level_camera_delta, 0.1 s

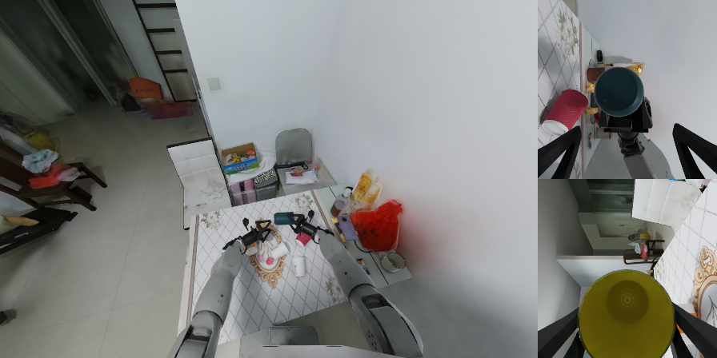R 107 845 458, -83 4 56, 5 100 -1, 69. L -3 836 410, 82 2 57, 2 -100 0, 89. Base. Camera 1046, 0 75 66, 100 0 0

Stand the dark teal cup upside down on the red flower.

R503502499500501503460 L497504502499499499499
